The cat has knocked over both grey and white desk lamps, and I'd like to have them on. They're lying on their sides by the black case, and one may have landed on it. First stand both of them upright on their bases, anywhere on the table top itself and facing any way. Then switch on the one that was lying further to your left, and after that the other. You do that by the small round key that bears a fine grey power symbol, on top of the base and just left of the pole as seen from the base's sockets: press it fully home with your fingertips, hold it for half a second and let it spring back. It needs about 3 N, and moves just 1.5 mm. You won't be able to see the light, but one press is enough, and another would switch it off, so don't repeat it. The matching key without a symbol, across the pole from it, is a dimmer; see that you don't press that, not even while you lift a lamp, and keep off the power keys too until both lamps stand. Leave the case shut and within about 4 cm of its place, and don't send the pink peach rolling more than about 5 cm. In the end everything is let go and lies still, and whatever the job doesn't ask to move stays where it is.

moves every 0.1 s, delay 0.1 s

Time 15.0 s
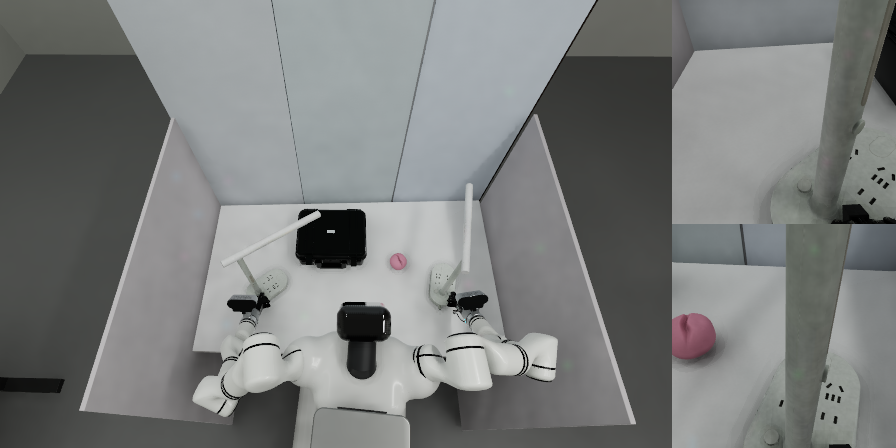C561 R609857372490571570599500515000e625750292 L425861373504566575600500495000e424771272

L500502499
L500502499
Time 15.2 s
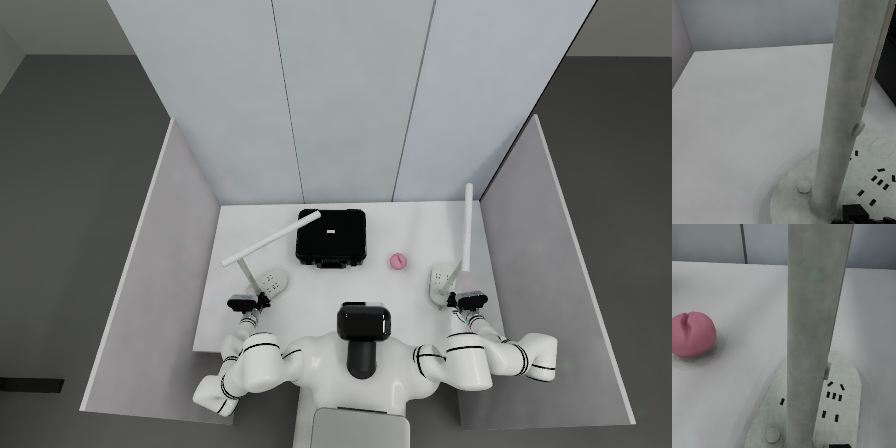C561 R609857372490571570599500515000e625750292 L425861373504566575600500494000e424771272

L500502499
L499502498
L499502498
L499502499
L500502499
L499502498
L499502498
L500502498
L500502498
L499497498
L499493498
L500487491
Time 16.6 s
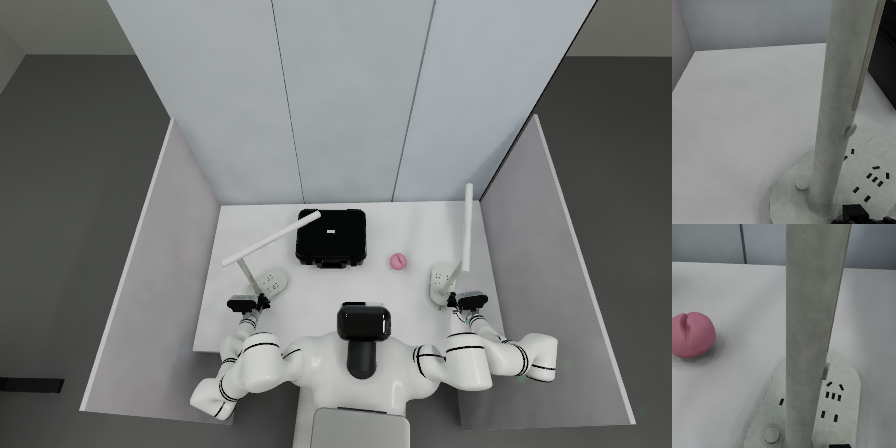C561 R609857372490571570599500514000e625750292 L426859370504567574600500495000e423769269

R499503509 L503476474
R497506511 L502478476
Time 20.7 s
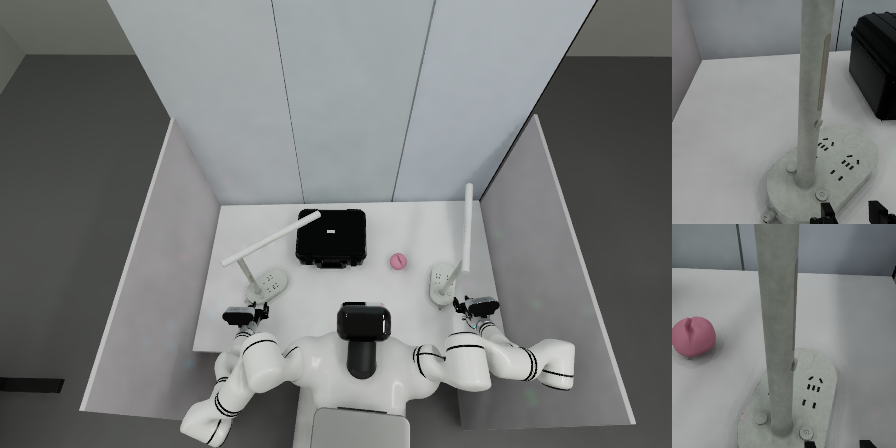C561 R614849364490571570599500514036e630741286 L427849359504566575600500494035e424762255

hold
hold
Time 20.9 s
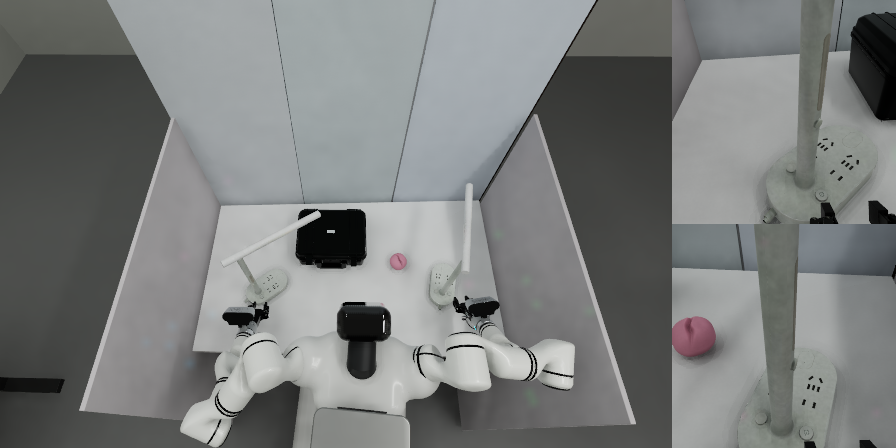C561 R614849364490571570599500514036e630741286 L427849358504566575600500494035e424762255

hold
hold
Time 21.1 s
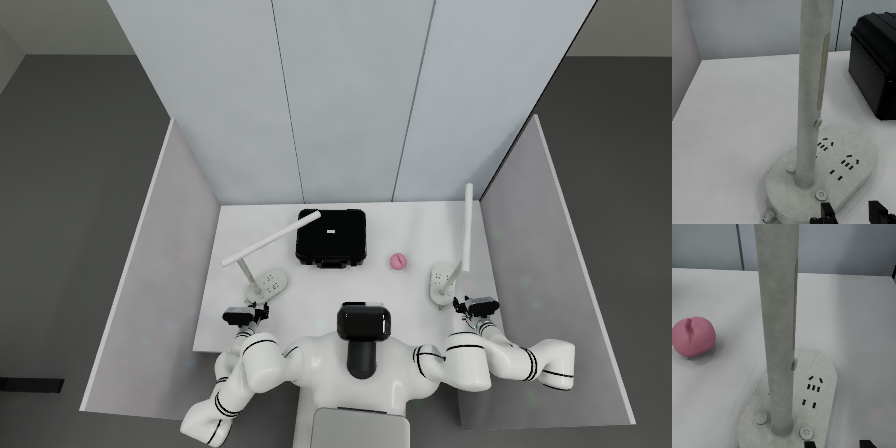C561 R614849364490571570599500514036e630741286 L427849358504566575600500494035e424762255

hold
hold
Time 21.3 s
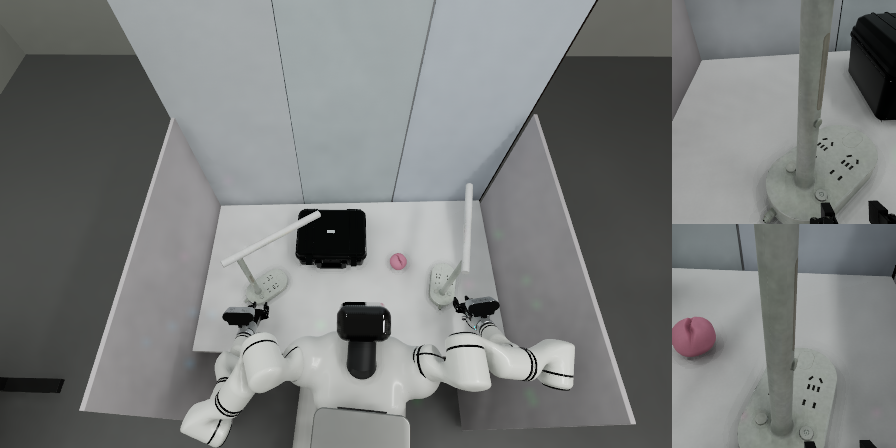C561 R614849364490571570599500514036e630741286 L427849358504566575600500494035e424762255

hold
hold
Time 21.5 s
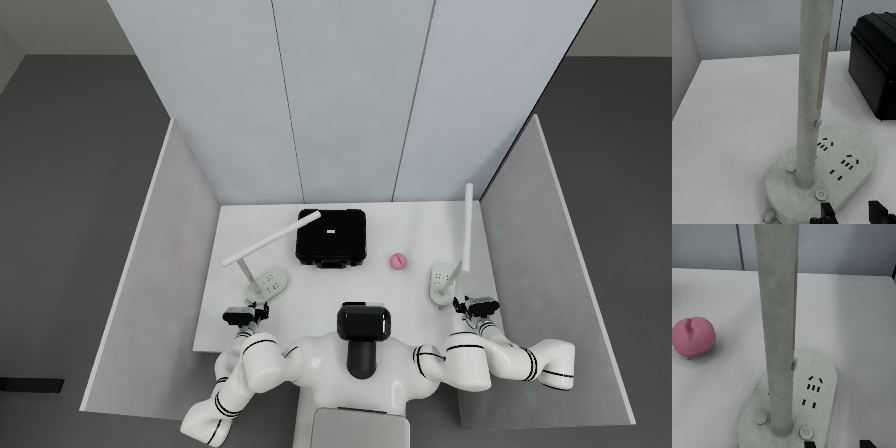C561 R614849364490571570599500514036e630741286 L427849358504566575600500494035e424762255

hold
hold
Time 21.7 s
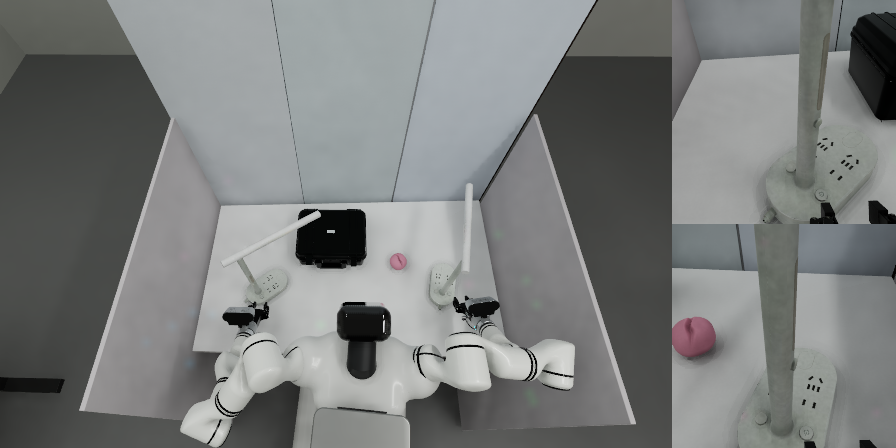C561 R614849364490571570599500514036e630741286 L427849358504566575600500494035e424762255

hold
hold
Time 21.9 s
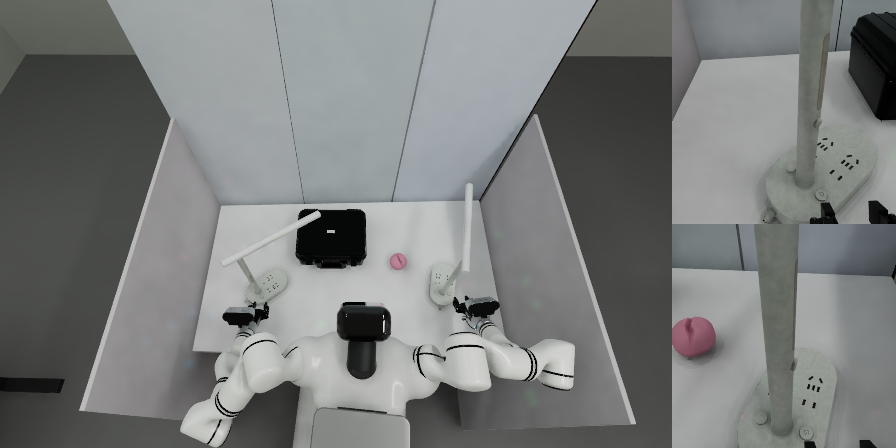C561 R614849364490571570599500514036e630741286 L427849358504566575600500494035e424762255

done
